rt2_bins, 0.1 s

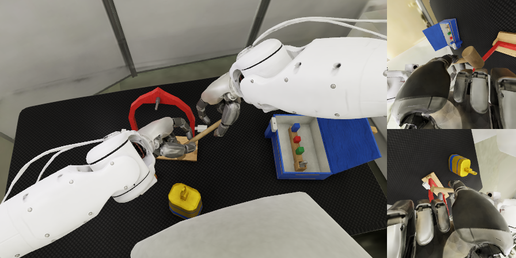R 447 -70 250, -30 9 -95, -94 -18 28, 36, tips -46 -73 201, -42 -117 201, -20 -77 99, -1 -80 93, 17 -86 82. L 429 -12 233, -13 -71 -69, 93 15 -32, 9, tips -40 88 192, -40 105 192, -21 76 101, -1 78 95, 16 83 83. Camera 176 45 780, 46 -11 -88, -23 -97 0

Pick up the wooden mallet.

0 128 128 128 128 128 128 166 128 128 128 128 128 128 128 128 128 128 128 128 128 128 128 128 128 128 128 128 128 255 128 128 128 128 128 128 128 128 128 128 128 128 128 128 128
